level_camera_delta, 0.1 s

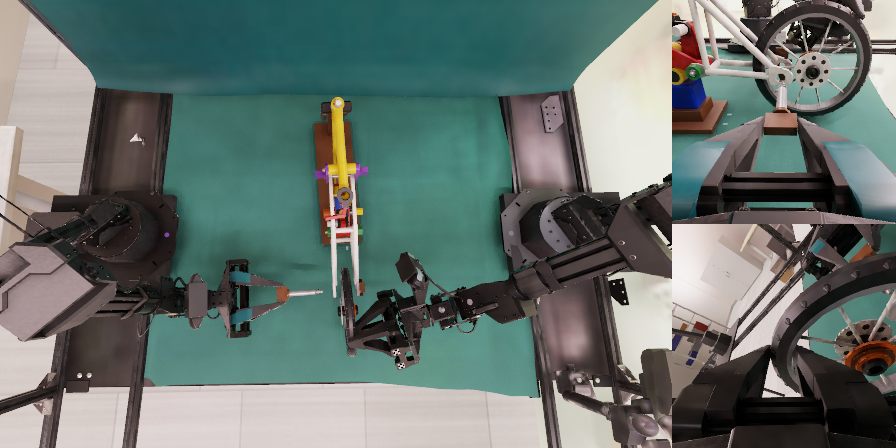R 43 642 -62, -94 18 -28, -3 79 61, 17. L -102 707 15, 100 0 7, 7 2 -100, 27. Camera 793, 2 97 22, 100 -2 0

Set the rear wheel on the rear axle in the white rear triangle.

R498500511500501500483 L500500500500500500473
